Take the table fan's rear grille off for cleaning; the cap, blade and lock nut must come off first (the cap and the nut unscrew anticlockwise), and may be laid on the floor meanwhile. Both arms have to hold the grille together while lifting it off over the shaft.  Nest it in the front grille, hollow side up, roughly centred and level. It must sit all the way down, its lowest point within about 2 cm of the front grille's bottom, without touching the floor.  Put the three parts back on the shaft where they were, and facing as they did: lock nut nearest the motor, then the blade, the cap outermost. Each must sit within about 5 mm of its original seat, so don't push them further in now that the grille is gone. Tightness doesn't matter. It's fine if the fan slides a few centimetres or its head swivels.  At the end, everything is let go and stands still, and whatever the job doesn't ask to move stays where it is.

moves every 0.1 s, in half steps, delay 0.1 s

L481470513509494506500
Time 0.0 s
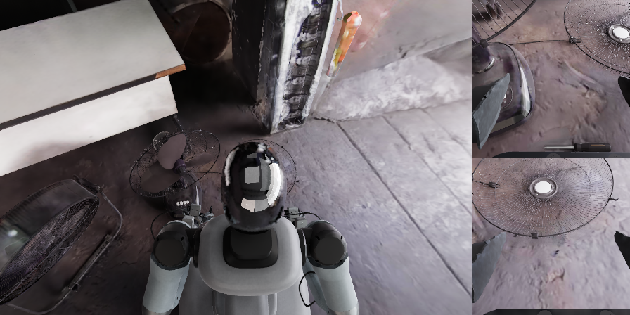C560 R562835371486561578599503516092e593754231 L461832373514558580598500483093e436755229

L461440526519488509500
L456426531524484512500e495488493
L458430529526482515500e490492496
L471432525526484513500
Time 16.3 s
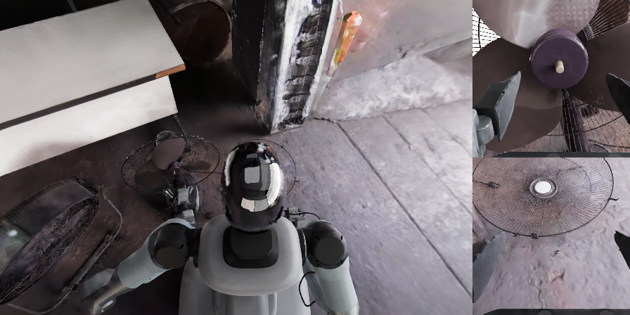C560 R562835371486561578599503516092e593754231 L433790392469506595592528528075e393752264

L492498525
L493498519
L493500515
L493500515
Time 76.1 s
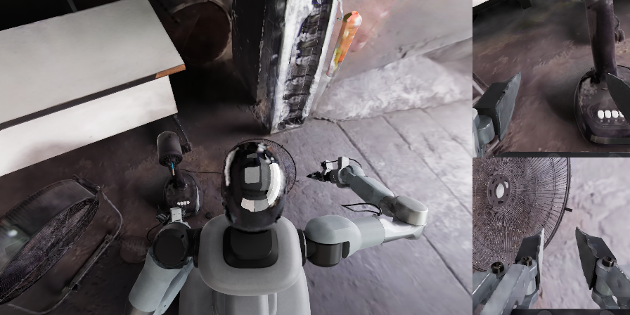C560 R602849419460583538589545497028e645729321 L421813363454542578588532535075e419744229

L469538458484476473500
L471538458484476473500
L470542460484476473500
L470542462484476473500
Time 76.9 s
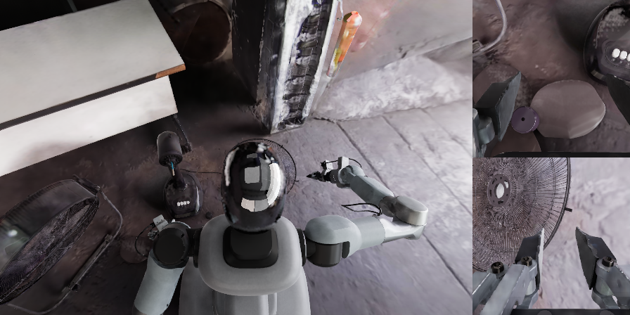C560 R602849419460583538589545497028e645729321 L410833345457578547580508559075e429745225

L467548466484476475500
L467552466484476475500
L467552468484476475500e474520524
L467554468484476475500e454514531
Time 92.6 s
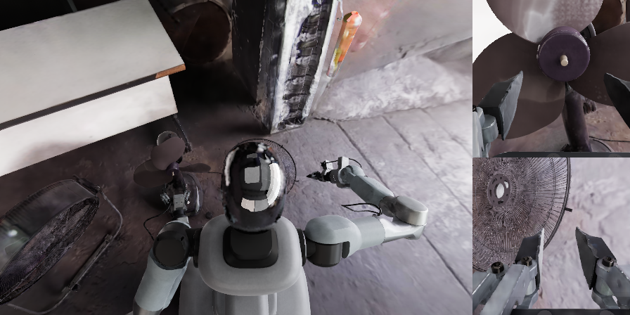C560 R602849419460583538589545497028e645729321 L430791382472507596593525525061e425752231

L475534471494496497495
L483542479488492490500
L486558477481484478500
L493542483486488485500
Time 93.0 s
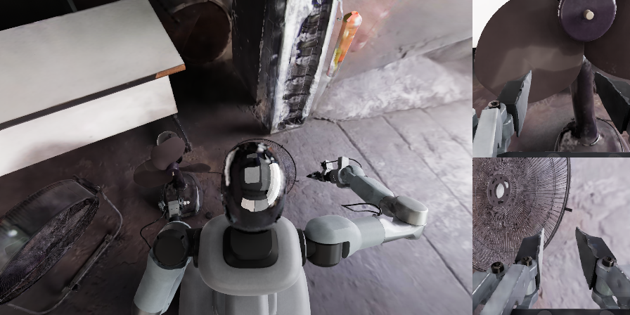C560 R602849419460583538589545497028e645729321 L425800377468516593593521529056e426749229

L500542490487488483500
L500560490481484478500
L503538494488490486500
L507540497489488484500
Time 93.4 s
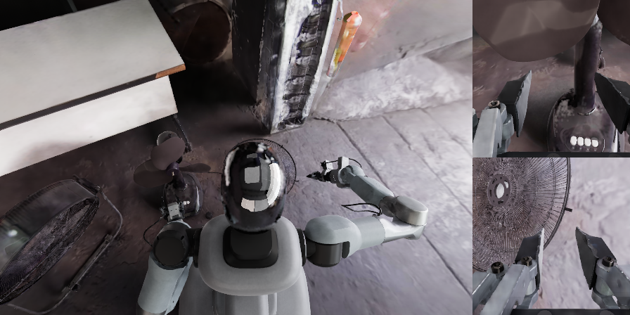C560 R602849419460583538589545497028e645729321 L424810375462531587592513536056e431752228

L509560493481482478500
L511540498489488484500
L510540500489490484500e499524520
L513562498479484478500e501536531
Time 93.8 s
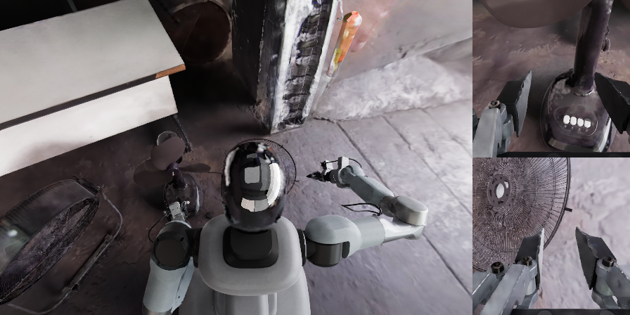C560 R602849419460583538589545497028e645729321 L425820373458544579590506544056e436757230

L513540504486490485500
L515538505488490486500
L519562497481484478500
L514540502488488486500e494530532
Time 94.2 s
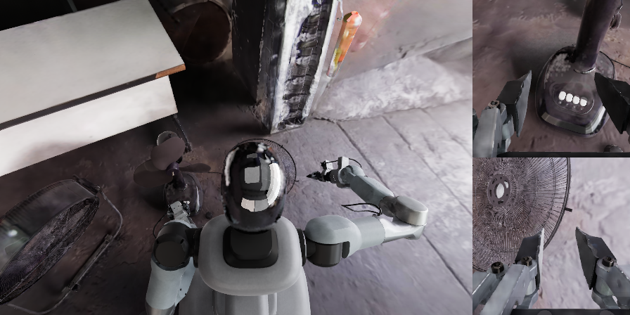C560 R602849419460583538589545497028e645729321 L427831373458559569585500552056e437764235

L513540504486488485500e485530538
L522560504479486478500
L519540507488490486500
L513538506488488488500e499528538
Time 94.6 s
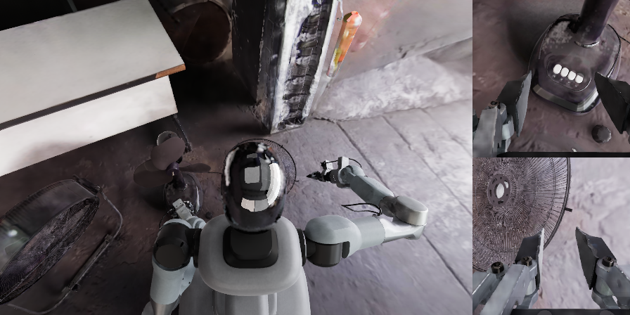C560 R602849419460583538589545497028e645729321 L431841373460571558580496560056e440771243

L522558502481484478500e499538555
L521538510488492486500
L519540505486490485500
L528558503479484478500e508536558
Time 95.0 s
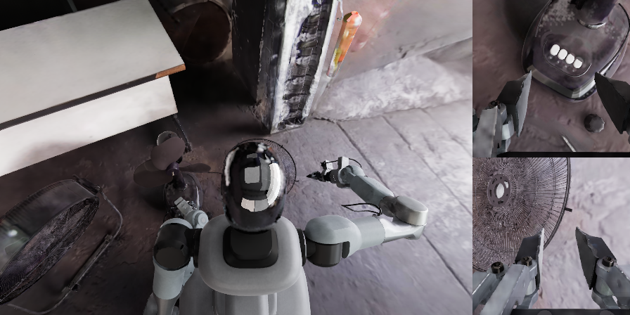C560 R602849419460583538589545497028e645729321 L435849374464581547573493568056e441777251

L517538509488488486500e479524551
L515538509488490488500
L532556504479486480500
L521538508486488485500e493520550
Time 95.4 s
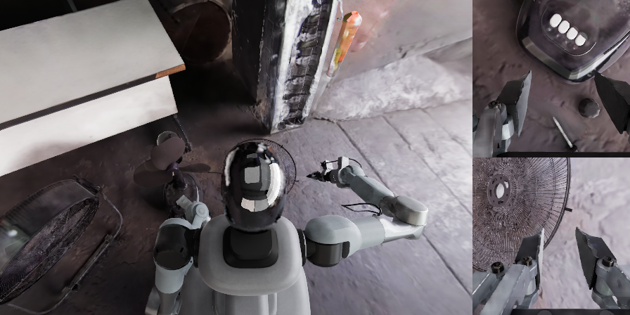C560 R602849419460583538589545497028e645729321 L440859375472590533565492576056e442783261

L519538507486488485500e479516551
L528554505479486480500
L523536508486490487500
L519538505486488487500e492512547
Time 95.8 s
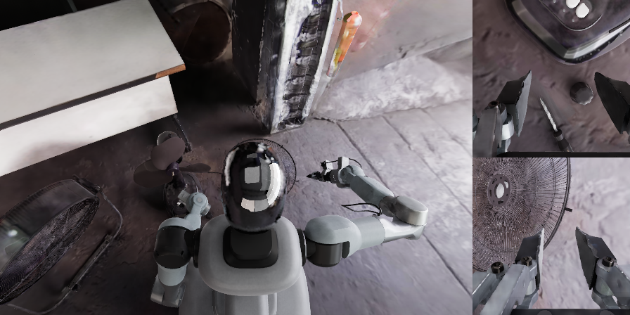C560 R602849419460583538589545497028e645729321 L445868377481596520556494583056e443787273

L534552504481484478500e487512563
L519536509488490488500
L520540503488490490500
L536550504483488483500e494506558
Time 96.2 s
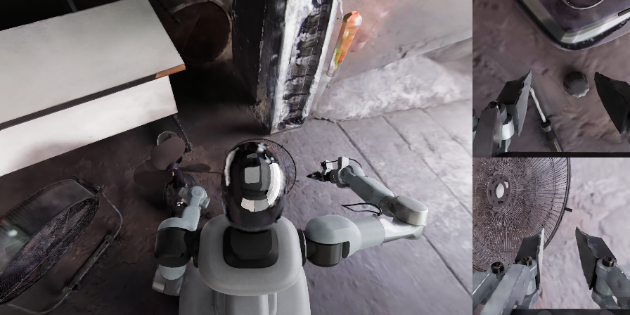C560 R602849419460583538589545497028e645729321 L450876377490599510549496587056e442789281

L533546508484488485500e479504559
L517538507491494494500
L524536502
L526530503e486498524
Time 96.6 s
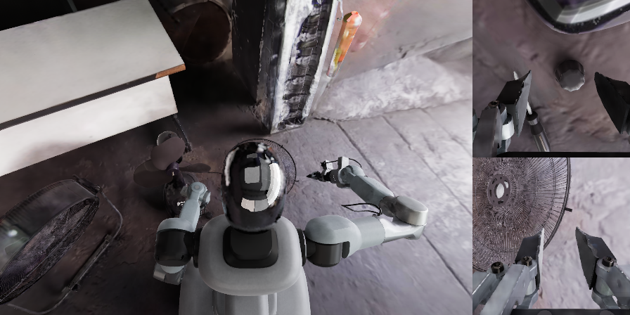C560 R602849419460583538589545497028e645729321 L456884379499600502542499591056e441790290

L522524502e474496524
L510518502498500502500
L512516500
L512514502e483496517
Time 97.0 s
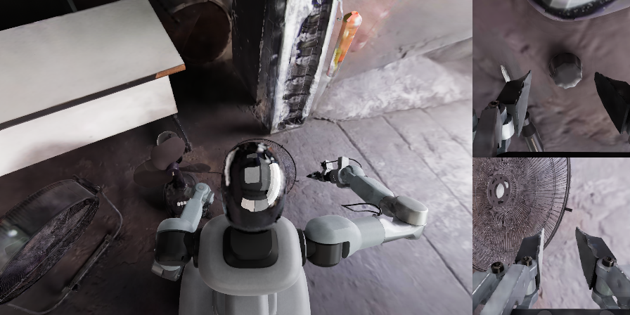C560 R602849419460583538589545497028e645729321 L460888380499600501541500591056e439790294

L512512502e475494518
L504512503500502500500
L510512502
L506508499
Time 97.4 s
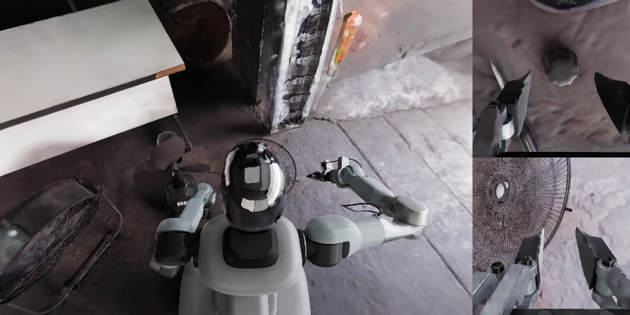C560 R602849419460583538589545497028e645729321 L462891380500600501541500591056e437789297

L506502499e486496512
Le484496509
L496500501
hold
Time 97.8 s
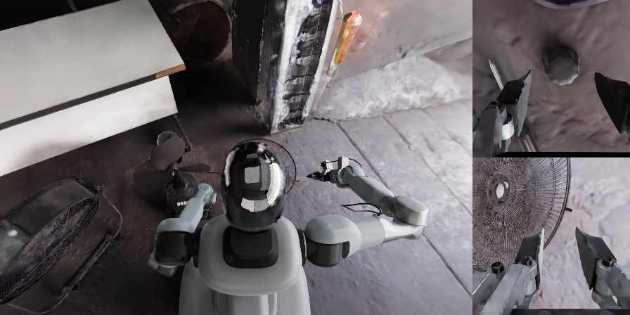C560 R602849419460583538589545497028e645729321 L463891380500600500541500591056e435789298

hold
L500512500
L502522502
L500524498
L500520498e489496516
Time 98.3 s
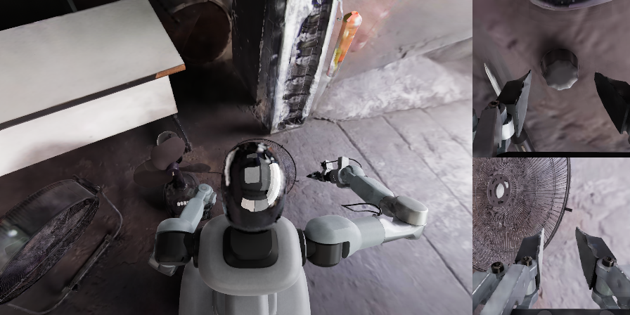C560 R602849419460583538589545497028e645729321 L463894381500600501541499591056e436789299

L500518498e485494518
L496516499
L498516498
L500514498
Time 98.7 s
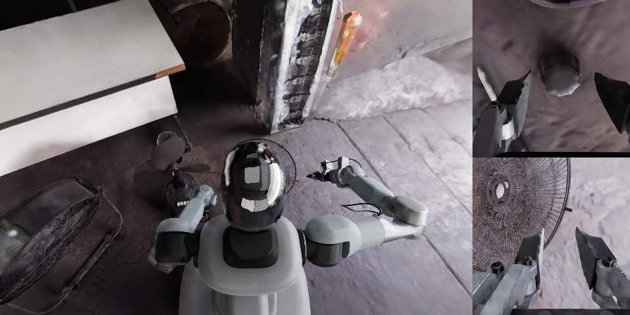C560 R602849419460583538589545497028e645729321 L463898381500600501542500591056e434788301

L502508500498500500460
L502504500498500500460e487496514
L500502500498500500460e486494510
L496502499500500500466
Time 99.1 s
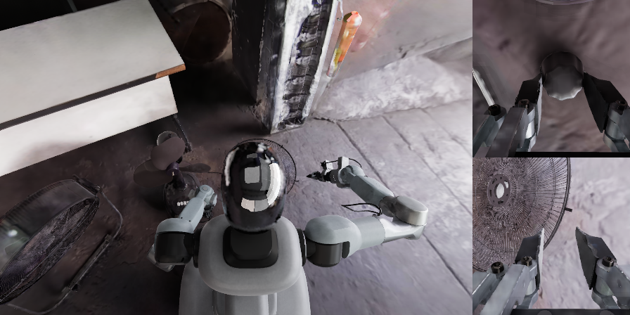C560 R602849419460583538589545497028e645729321 L464899381500600500542500591035e434788302

L498502498500500500466
L498502498500500500466
L499502496
L499502496
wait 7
L498472498
L498442498
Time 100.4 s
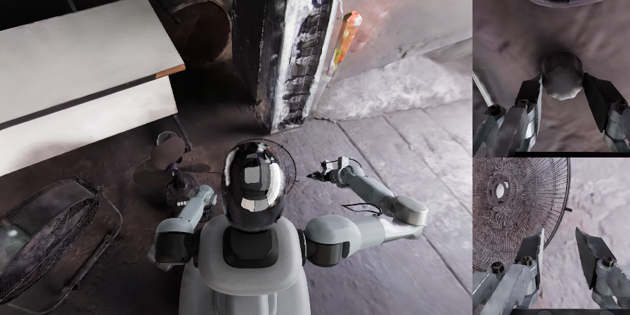C560 R602849419460583538589545497028e645729321 L463898380500600499542501591035e432788302

L502404511514502502490
L503382517525502506490
L501388506533504510490
L502398511539506511490
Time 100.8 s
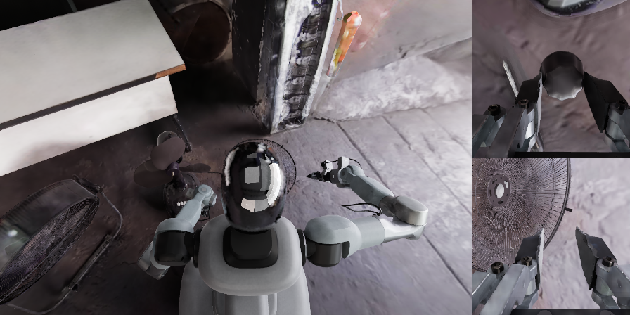C560 R602849419460583538589545497028e645729321 L460878380494599512543491590035e425785292

L500406500539506511490
L502406500539506511490
L496408501539506511490
L494408499539508511490
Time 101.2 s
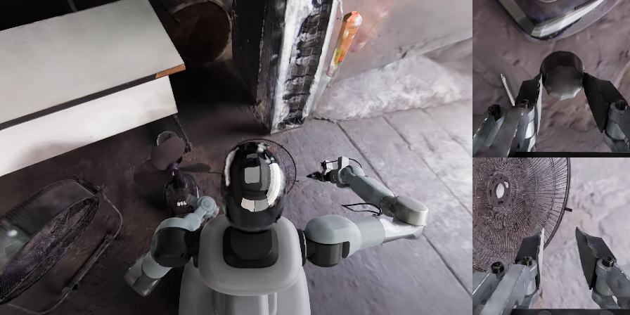C560 R602849419460583538589545497028e645729321 L458863380486592536547475584035e418780280

L489410496538506513490
L489410494538506513490
L487412496539506511490
L483414495537506510490e487458435
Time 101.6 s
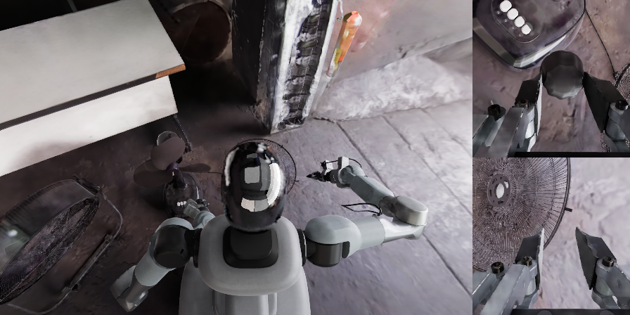C560 R602849419460583538589545497028e645729321 L454845380479577561554458573035e411772267

L479416494536504512490e498460431
L474416496536502512490
L472416499538504513490
L469416501538504513490e511460435
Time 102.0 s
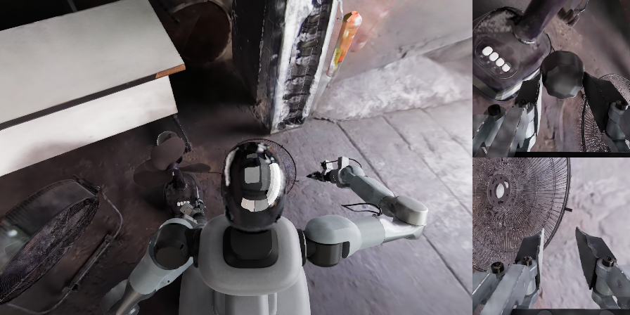C560 R602849419460583538589545497028e645729321 L449828379475555580561445557035e409763255

L469420501536504514490e529466428
L465420500536502514490
L462420508538502515490
L464422510536504514490e523482463
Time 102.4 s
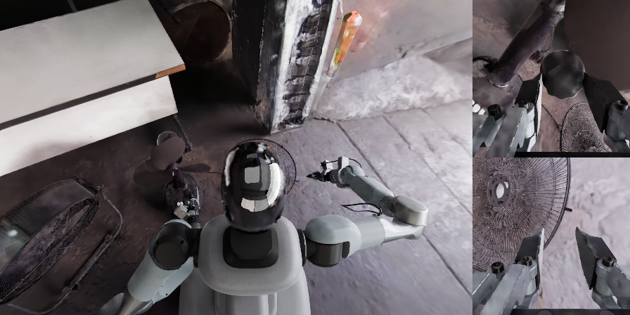C560 R602849419460583538589545497028e645729321 L444811379474529592569439539035e410756245

L465414526530504511490e533490461
L461406536527500511490
L474432530517500505490
L492472513508500501490e509502495
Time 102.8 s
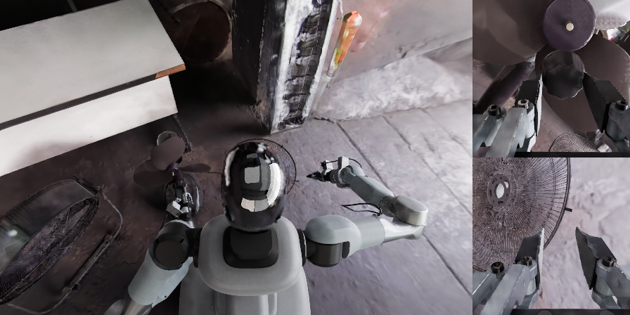C560 R602849419460583538589545497028e645729321 L437795384475508596575438524035e413754241

L499492504e514504492
L498496502
L498496502
L498496502
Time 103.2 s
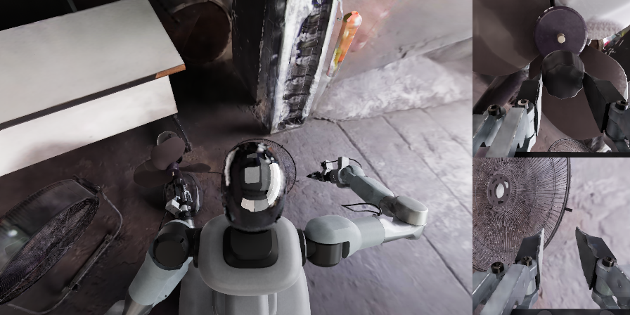C560 R602849419460583538589545497028e645729321 L437793385475506597575438523035e413754241

L498496502
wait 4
L481480513
L461460526
L470466519e504492490
L493486507e521502483
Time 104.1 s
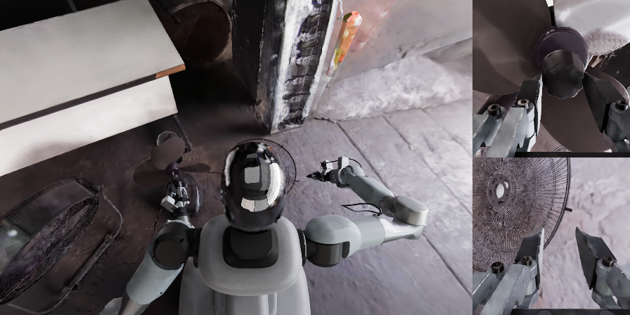C560 R602849419460583538589545497028e645729321 L432789388475505597575438523035e410752241

L498504498
hold
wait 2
L499502504
L497502506
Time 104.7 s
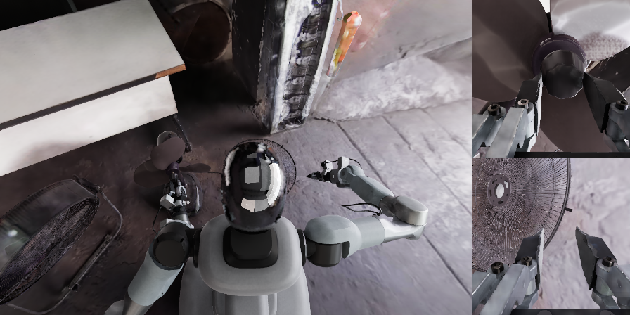C560 R602849419460583538589545497028e645729321 L432788388475505597575438523035e414753239

L497502506e544514479
L499506504e562518470
L496508501
L495508503
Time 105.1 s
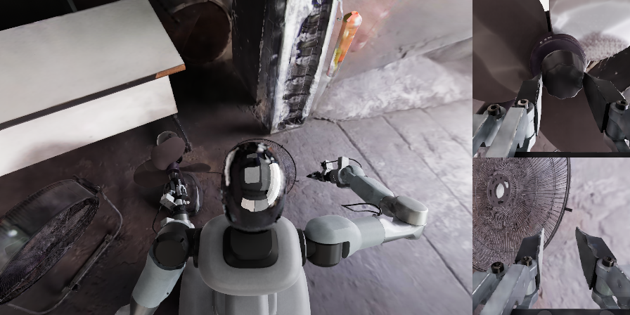C560 R602849419460583538589545497028e645729321 L432788389475505597575437523035e420755236

L495504505e543514485
L497502506e554516481
L496502501
hold
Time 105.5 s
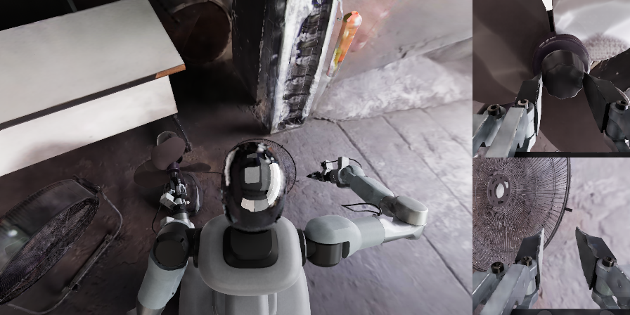C560 R602849419460583538589545497028e645729321 L432789390475506597575438523035e427758234

hold
hold
L497500506
L496500511
L496500511e523512498
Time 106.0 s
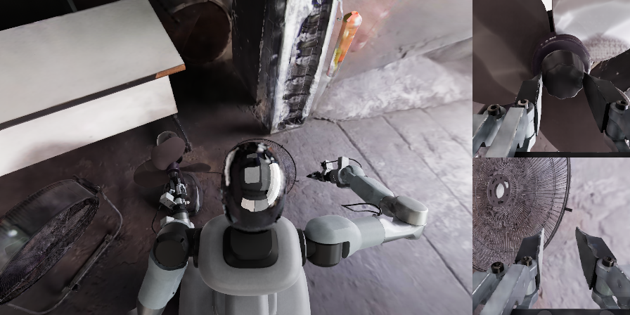C560 R602849419460583538589545497028e645729321 L431789391475505597575438523035e428758234

L497500506e527510495
L497500504488502547490
L498500502476506591490
L498500502472506605490
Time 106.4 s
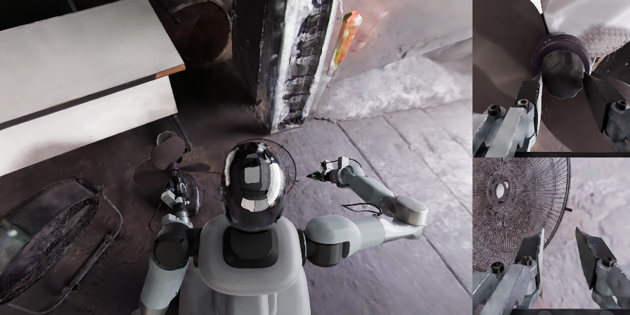C560 R602849419460583538589545497028e645729321 L431789392475506597588459525035e430759234

L500500500472506605490
L500500500472506605490
L500500500472506605490
L502500502485504560490
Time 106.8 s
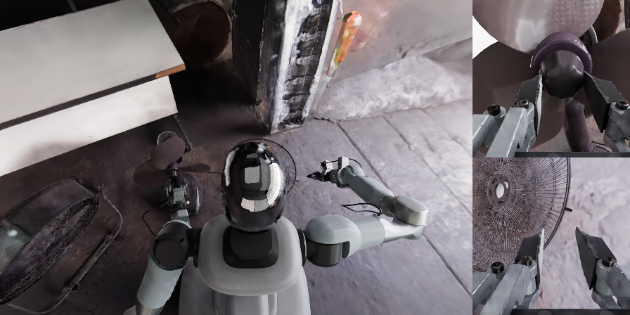C560 R602849419460583538589545497028e645729321 L431789392475506597590539521035e425758236

L502500502498502514490
Le507502497
Le509502497
hold
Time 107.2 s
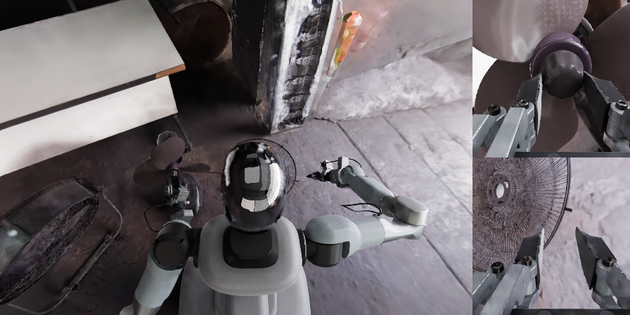C560 R602849419460583538589545497028e645729321 L431789392475506597583554518035e423757237

hold
hold
L500500500500500500521
L500500498500500500521
L500500498500500500519
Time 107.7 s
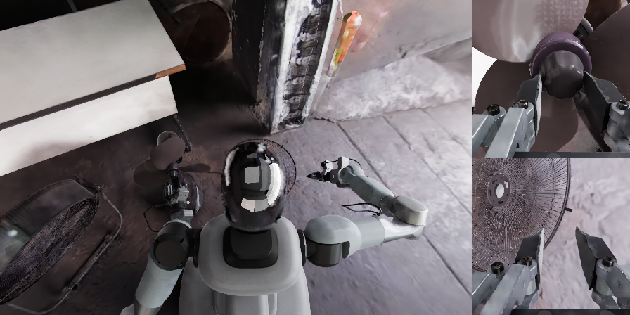C560 R602849419460583538589545497028e645729321 L431789392475506597582554518041e423757236

L502500498500500500509
L509498469
L515498448
L518500444
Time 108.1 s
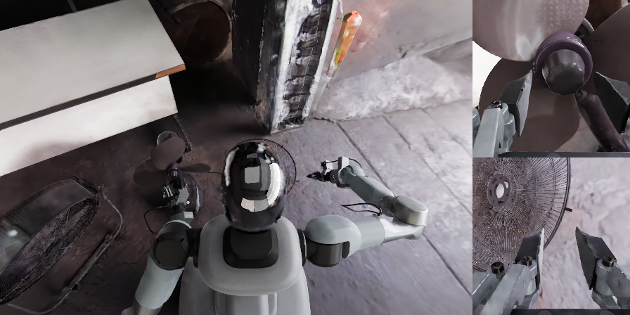C560 R602849419460583538589545497028e645729321 L431789388475505597582554518055e423755234

L511498470
L510498475
L509496473
L511498471
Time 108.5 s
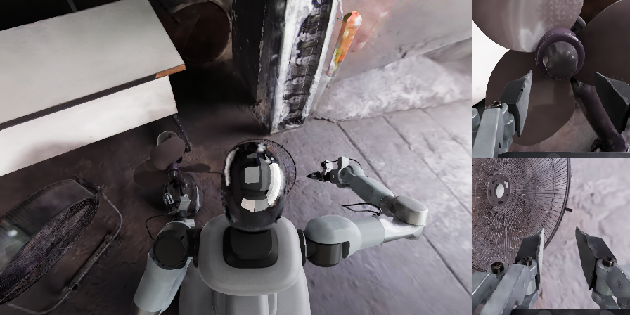C560 R602849419460583538589545497028e645729321 L433789381475505597582554518055e424749230

L508496477
L507496481
L507498483
L507498485
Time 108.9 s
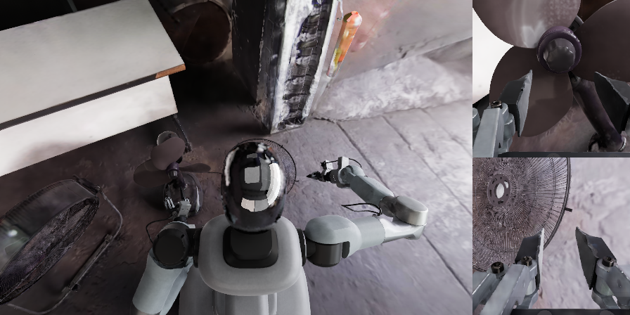C560 R602849419460583538589545497028e645729321 L435788376475506597582554518055e424745227

L507498485
L507498485
L506498491
L503498496
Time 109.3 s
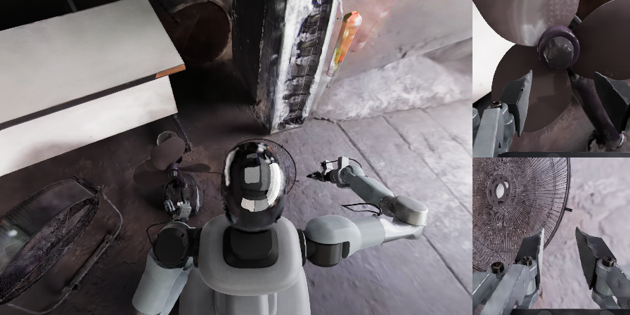C560 R602849419460583538589545497028e645729321 L435788374475506597582554518055e425743226

hold
hold
hold
hold
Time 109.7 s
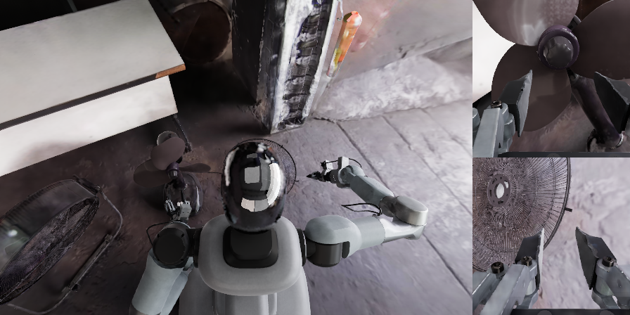C560 R602849419460583538589545497028e645729321 L435788374475506597582554518055e425743225

hold
hold
hold
hold
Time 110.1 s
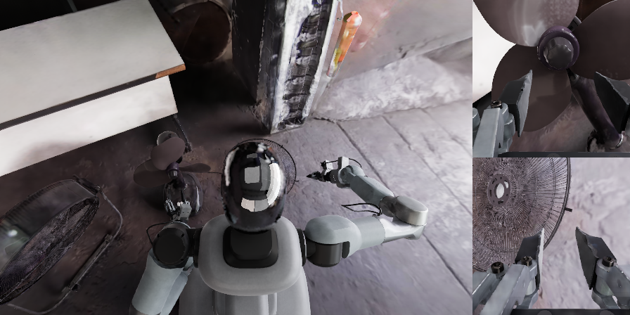C560 R602849419460583538589545497028e645729321 L435788374475506597582554518055e425743225

hold
hold
hold
hold
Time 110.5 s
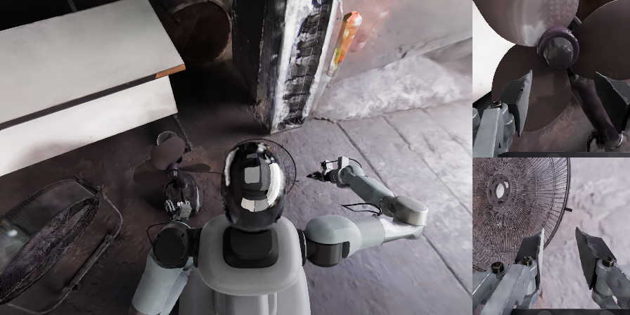C560 R602849419460583538589545497028e645729321 L435788374475506597582554518055e425743225

done
